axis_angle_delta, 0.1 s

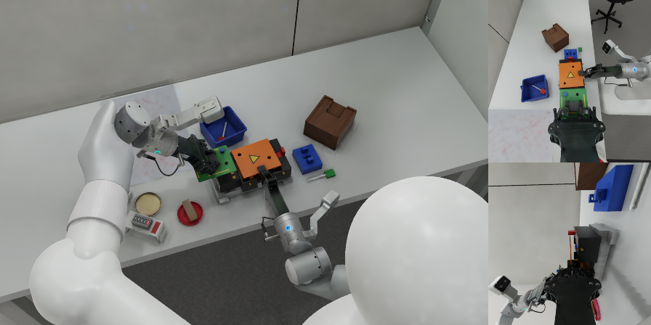R 518 16 85, 100 8 0, 0 -1 -100, 2. L 548 131 148, 4 -64 -77, -100 -6 0, 26. Camera -76 235 1119, 51 -15 -84, -28 -96 0

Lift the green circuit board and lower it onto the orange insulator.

right position: 0.0 0.0 -0.2; rotation: -0.01 -0.02 -1.00 0.8; gripper: 0.0
left position: 0.0 0.0 0.1; rotation: -0.02 -0.96 -0.27 0.1; gripper: 0.0
